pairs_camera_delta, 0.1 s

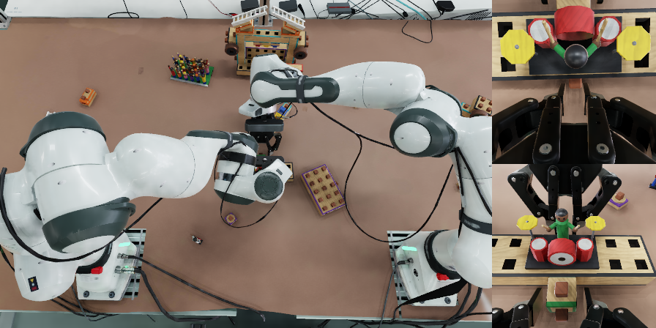R 55 -22 1077, 0 89 46, -100 0 -2, 50. L 56 81 1049, 1 8 100, 100 0 -1, 22. Camera 1044, -1 -33 -95

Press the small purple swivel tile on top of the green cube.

R: position x=+0 y=-1 z=+1 rotation rx=-0.2 ry=+0.0 rz=+0.4 grip=-1 | L: position x=-1 y=-1 z=-1 rotation rx=+0.0 ry=+0.0 rz=+0.2 grip=+1
